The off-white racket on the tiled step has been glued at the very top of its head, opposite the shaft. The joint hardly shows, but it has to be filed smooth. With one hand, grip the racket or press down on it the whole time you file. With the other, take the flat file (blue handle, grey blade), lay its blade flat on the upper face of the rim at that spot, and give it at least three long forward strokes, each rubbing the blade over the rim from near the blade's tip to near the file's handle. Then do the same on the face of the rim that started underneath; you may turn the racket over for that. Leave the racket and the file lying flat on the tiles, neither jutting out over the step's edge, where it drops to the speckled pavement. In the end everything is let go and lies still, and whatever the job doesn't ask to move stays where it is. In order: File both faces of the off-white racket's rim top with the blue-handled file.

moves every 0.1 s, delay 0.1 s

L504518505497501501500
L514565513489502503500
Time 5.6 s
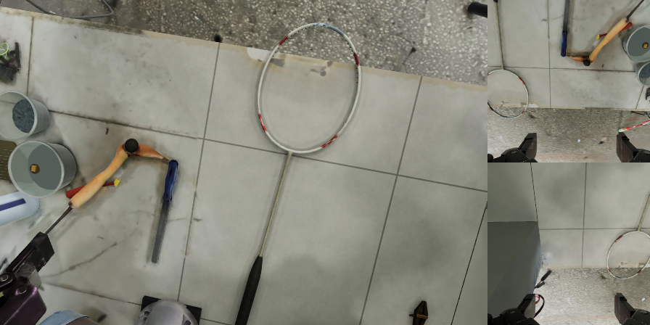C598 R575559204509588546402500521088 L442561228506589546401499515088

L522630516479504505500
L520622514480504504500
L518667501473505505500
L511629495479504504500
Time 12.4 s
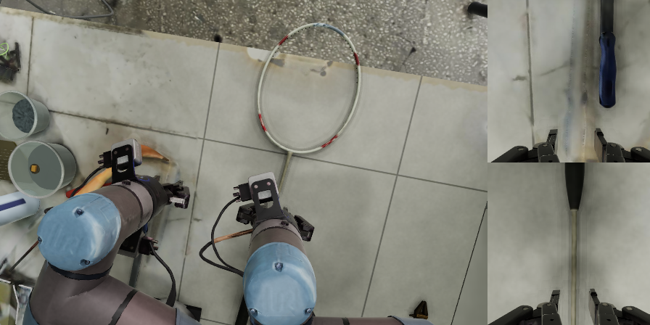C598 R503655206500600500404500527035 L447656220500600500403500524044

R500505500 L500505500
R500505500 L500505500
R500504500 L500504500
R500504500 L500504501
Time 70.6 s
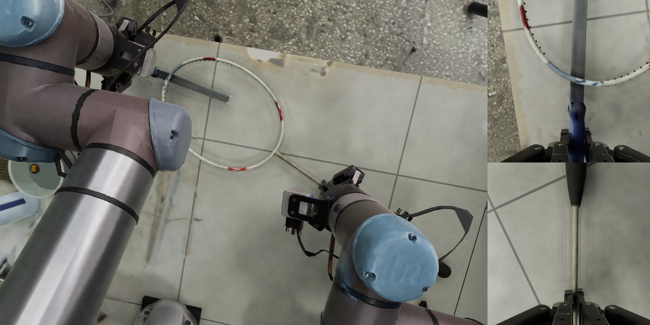C598 R528655218495600504442500419007 L436652279496600501466500406019

L491501503
L484502506
L479503508
L478504508
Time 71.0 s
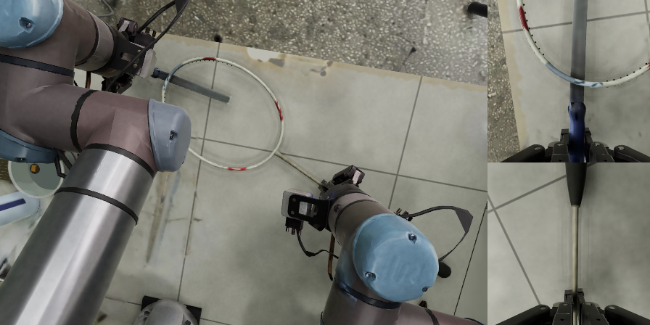C598 R528655218495600504442500419007 L435652279497600501466500406019

L477503509
L481503507
L481502507
L480501507
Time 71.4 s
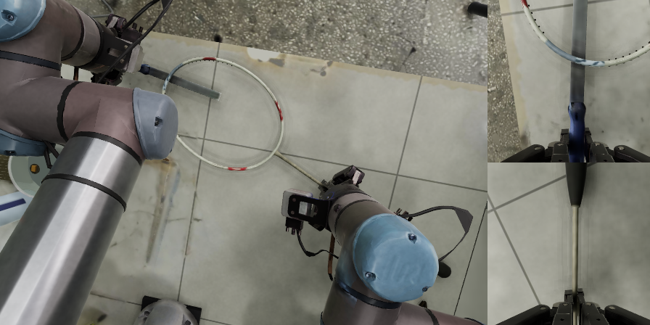C598 R528655218495600504442500419007 L430653281497600501466500406019

L479500508
L478499508
L477499508
L477499508
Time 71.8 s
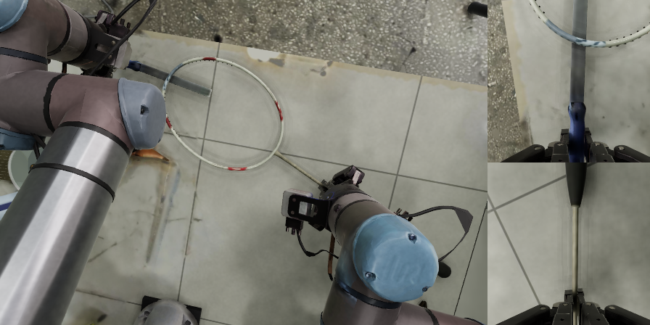C598 R528655218495600504442500419007 L425653283497600501466500406019

L476499508
L477499508
L477499508
L477499508
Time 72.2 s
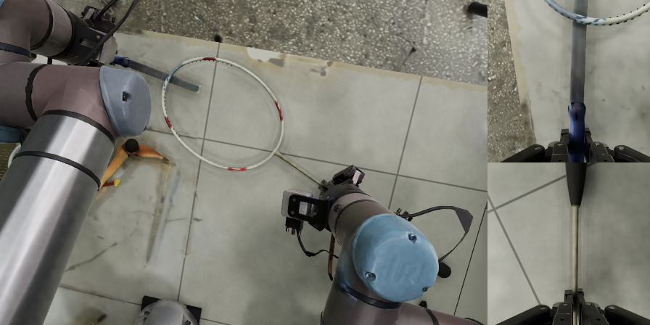C598 R528655218495600504442500419007 L419653285497600501466500406019

L476499508
L476499508
L476499508
L476499508
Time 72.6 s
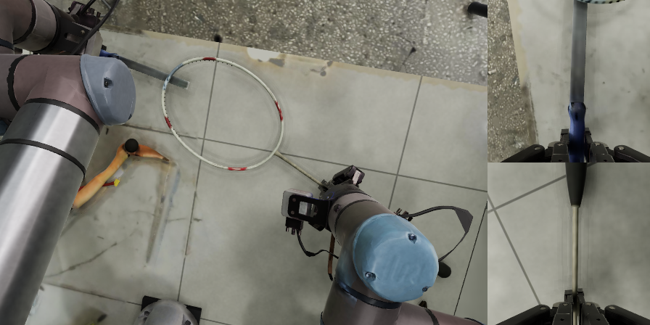C598 R528655218495600504442500419007 L414653287497600501466500406019

L476499508
L477498508
L482499506
L483499506
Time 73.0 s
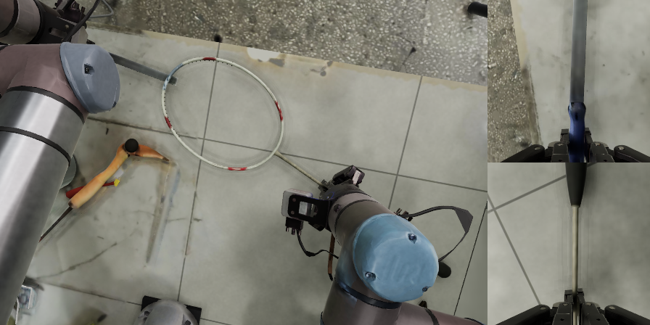C598 R528655218495600504442500419007 L408653289497600501466500406019

L484499506
L484499506
L485499505
L485499505
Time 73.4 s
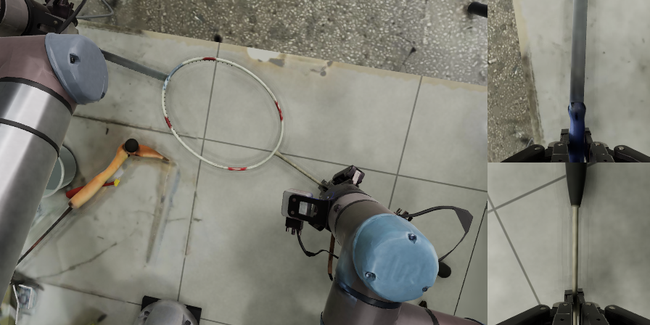C598 R528655218495600504442500419007 L404652290497600501466500406019

L488499504
R500501500 L491502503
R500503500499500500493 L494505502
R500504500499500499493 L496507501500500499490
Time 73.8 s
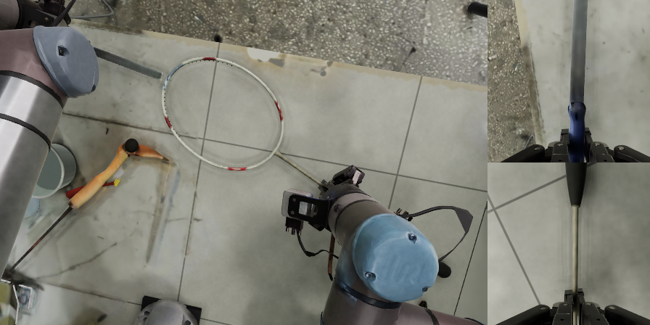C598 R528655218495600504442500419007 L401652291497600501466500406019

R500505500 L498508501
R500504501499500498493 L498508501
R500504501 L499508501
R500503501498500498493 L499508500499500499490
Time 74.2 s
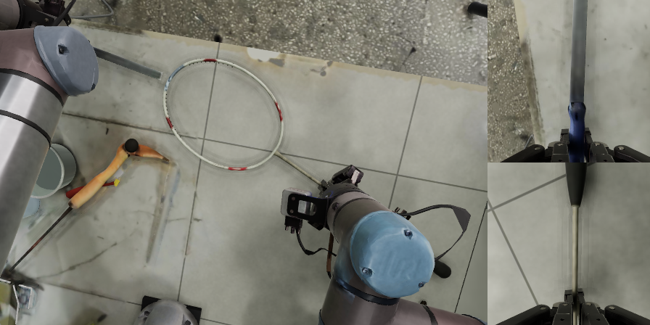C598 R528656218495600503442500419007 L401654291498600501467500406019

R500503501 L499507500
R500502500 L499507500
R500502500 L499506500
R500502500499500498493 L499505500
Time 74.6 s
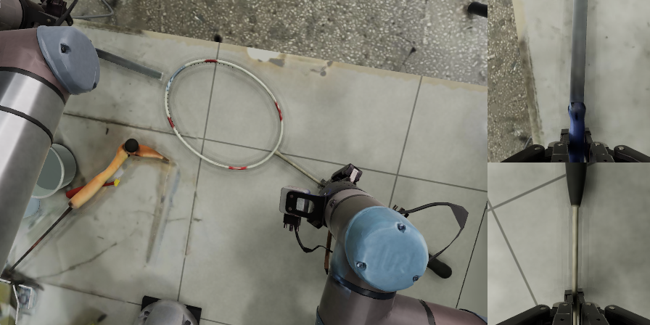C598 R528657218497600502442500419007 L401656291498600500467500406019

R500502500 L499505500
R500502500 L499504501
R500502501 L499504500
R500502501 L499504500
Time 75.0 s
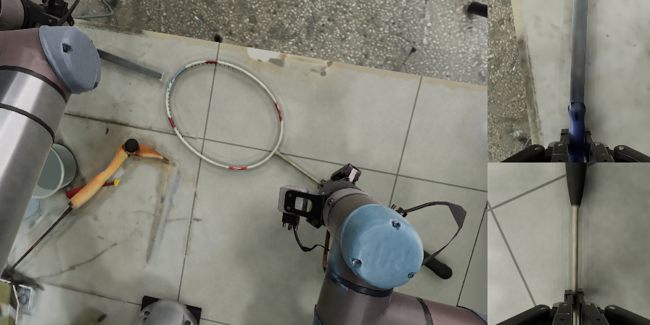C598 R528658217498600501442500419007 L400657291498600500467499406019

R500502501499500499493 L499504500500500499490
L499505500
R500502501 L500505500
L500505500
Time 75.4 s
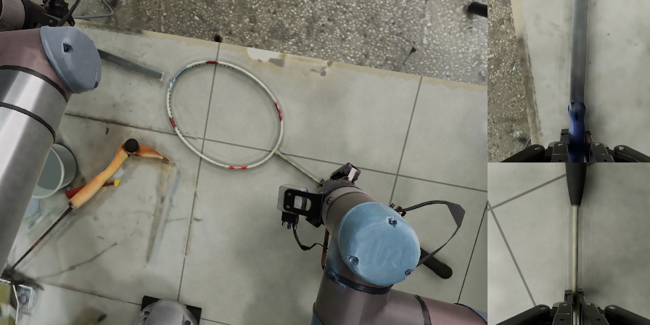C598 R528658218499600501442500419007 L400658292499600500467500406019

R500502500499500499493 L500505500
L500503500
L499503499
L499502499
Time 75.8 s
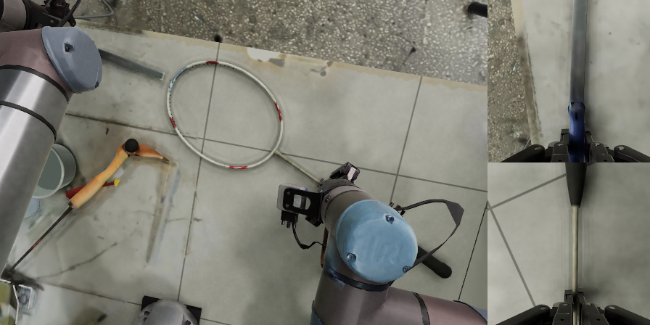C598 R528659218499600500442500419007 L400658292499600500467500406019

L499502499
L500502499
L500502499
L500502499
L500502499
R500500500500500500528 L500502499500500500526
R500500500500500500528 L500502499500500500526
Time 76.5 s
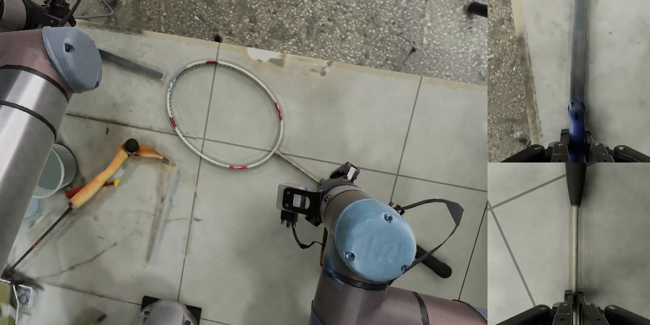C598 R528659218500600500442500419007 L400659292499600500467500406019

R500500500500500500528 L500501499500500500526
R500500500500500500528 L500501498500500500526
R500500500500500500522 L500501499499500500523
R500500500500500500507 L500501499500500500508
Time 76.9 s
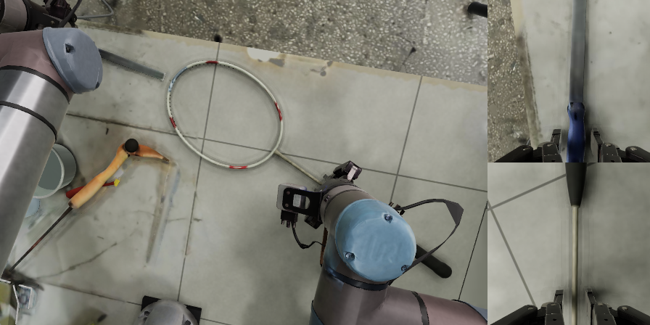C598 R528659218500600500442500419031 L400659292499600500467500406041

hold
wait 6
R500478500 L499477500
R500455500 L499454500
R500433500 L499432500
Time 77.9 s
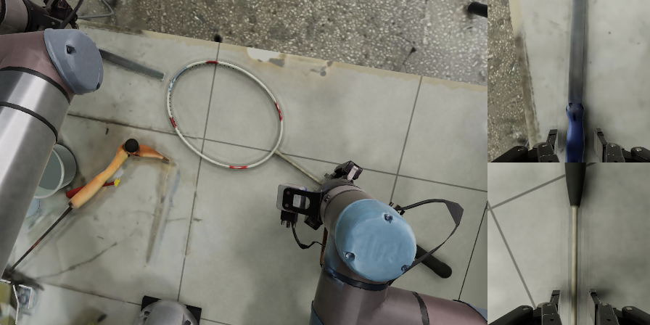C598 R528657218500600499442499419035 L400658291499600500467500406045

R500419500 L499416501
R500434500 L500432501
R500453499 L500451501
R500472499 L500471500
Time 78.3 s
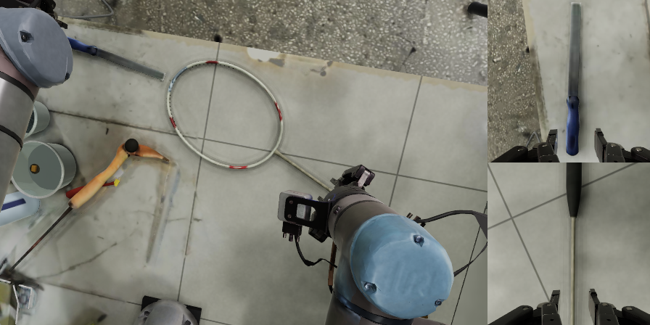C598 R528640218500600500442499419035 L400641291499600500467500406045

R500485500 L500484500
R500492500 L500491501
R500496500 L500495501
R500498500 L500498501
